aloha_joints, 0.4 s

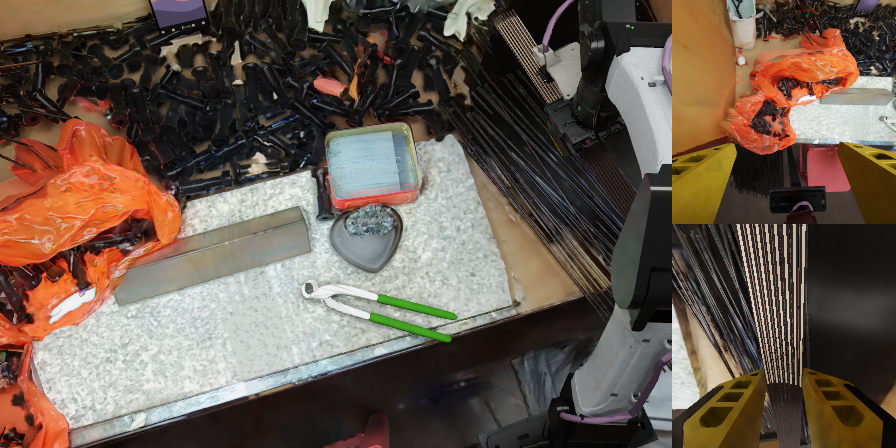R joints -22 112 87 -61 7 -28, 347 -455 90, 1 -14 -99, 11 -98 14, 31. L joints 12 77 99 -84 7 11, 276 336 324, 48 -2 -88, -2 -100 1, 94. Camera 51 -7 1048, 29 -10 -95, -34 -94 0
[0.212, 1.349, 1.721, -1.460, 0.119, 0.199, 1.00, -0.378, 1.954, 1.518, -1.069, 0.122, -0.491, 0.33]

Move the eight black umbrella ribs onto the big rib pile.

[0.212, 1.349, 1.721, -1.460, 0.119, 0.199, 1.00, -0.483, 1.866, 1.364, -0.928, 0.170, -0.633, 0.26]
